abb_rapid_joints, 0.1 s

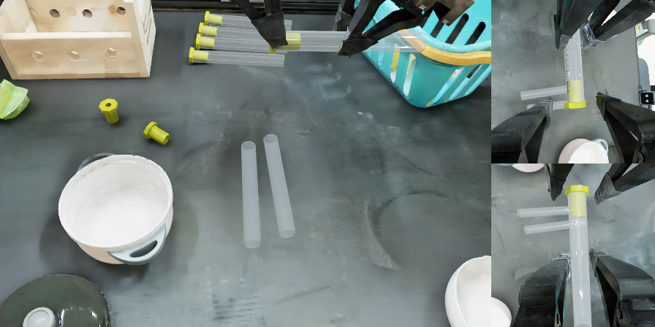R joints -18 -14 28 12 47 -23, 78 -99 188, 0 49 -87, 100 2 1, 18. L joints 24 14 0 -43 58 31, 80 -30 189, -40 -56 -73, -87 -1 49, 45. Camera -266 1 426, 62 -2 -78, 0 -100 2
T_ROB_R: MoveAbsJ [-17.6,-14.1,27.9,11.8,47.4,-23.4], vmax, fine, tool0;
T_ROB_R: g_MoveTo 18.3;
T_ROB_L: MoveAbsJ [24.0,13.7,0.1,-43.2,58.3,30.8], vmax, fine, tool0;
T_ROB_L: g_MoveTo 45.2;

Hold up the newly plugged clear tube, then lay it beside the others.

T_ROB_R: g_MoveTo 0.0;
T_ROB_L: MoveAbsJ [24.6,11.6,3.4,-42.8,58.0,32.3], vmax, fine, tool0;
T_ROB_L: g_MoveTo 32.9;
